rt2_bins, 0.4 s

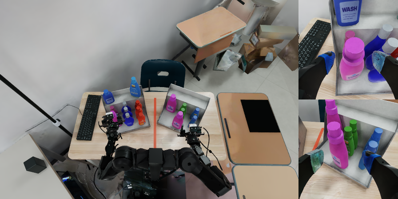R 262 -212 276, 93 9 -35, 9 -100 0, 59. L 327 302 253, 87 24 -43, 26 -96 0, 60. Camera -180 11 1345, 51 3 -86, 3 -100 -2

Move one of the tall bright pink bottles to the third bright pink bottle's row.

0 128 128 128 128 128 128 88 140 132 122 128 128 128 97
